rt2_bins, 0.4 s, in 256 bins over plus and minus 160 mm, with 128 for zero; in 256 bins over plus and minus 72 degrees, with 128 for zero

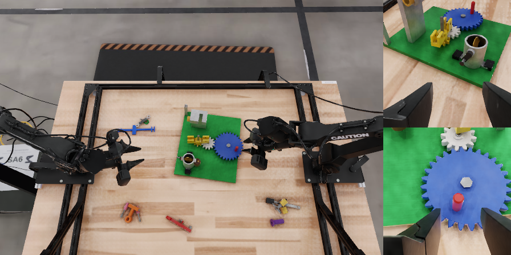R 59 -171 88, 16 64 -75, 97 -24 0, 31. L 6 209 146, 31 -83 -46, -94 -34 0, 37. Camera -306 25 1042, 42 0 -91, 0 -100 -1

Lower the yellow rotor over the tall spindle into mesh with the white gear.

0 132 142 111 128 128 128 179 128 128 128 128 128 128 137
